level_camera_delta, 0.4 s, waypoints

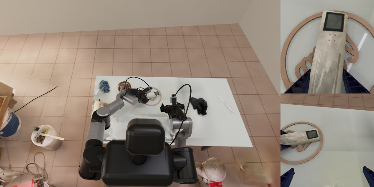R 239 1131 552, -9 58 81, 99 -1 12, 103. L 82 1266 679, 56 71 43, 50 13 -86, 50. Camera 1286, 1 87 49, 100 -2 0

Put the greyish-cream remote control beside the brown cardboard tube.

L471467474501503500460
